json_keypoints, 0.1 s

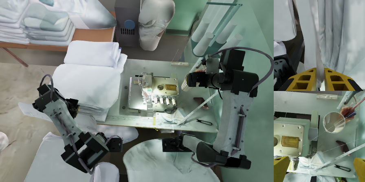R 277 -267 634, 49 -1 -87, 1 -100 1, 94. L 161 365 479, 10 1 -100, 98 -19 10, 8. Camera -26 46 1184, 40 -1 -91, 0 -100 2
{"right": {"points": [218.1, -265.8, 738.3, 276.6, -209.6, 633.1, 277.8, -323.6, 634.6]}, "left": {"points": [148.9, 364.2, 598.5, 174.6, 362.5, 480.5, 147.0, 368.0, 477.8]}}

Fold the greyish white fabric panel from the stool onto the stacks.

{"right": {"points": [218.1, -265.8, 738.4, 276.7, -209.6, 633.3, 277.8, -323.6, 634.7]}, "left": {"points": [190.4, 308.5, 613.9, 222.1, 304.5, 497.8, 202.7, 307.4, 494.2]}}
